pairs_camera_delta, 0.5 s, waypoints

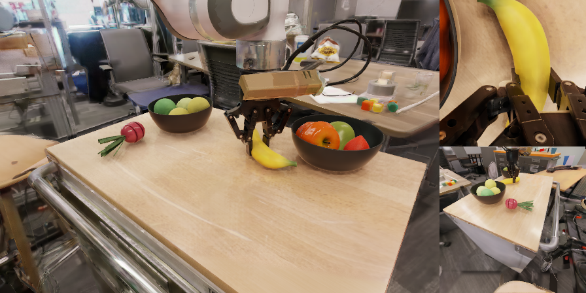R 81 3 569, 4 89 45, -97 14 -19, 32. Camera 292, -3 -88 -47

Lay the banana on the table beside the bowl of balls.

position x=-2 y=+2 z=+0 rotation rx=+0.6 ry=-0.2 rz=+0.3 grip=-32
